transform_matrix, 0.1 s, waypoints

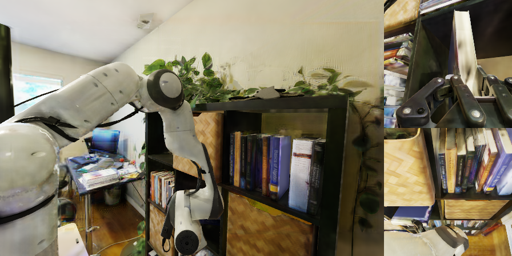R 554 57 169, 70 62 -36, 43 3 90, 29. Camera 16 -450 653, 72 69 -7, 69 -73 2
matrix: -0.572 0.433 0.697 0.554 0.783 0.034 0.621 0.057 0.245 0.901 -0.359 0.169; gripper: 0.029

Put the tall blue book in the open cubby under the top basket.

matrix: -0.643 0.128 0.755 0.570 0.761 -0.002 0.649 0.064 0.084 0.992 -0.096 0.104; gripper: 0.000
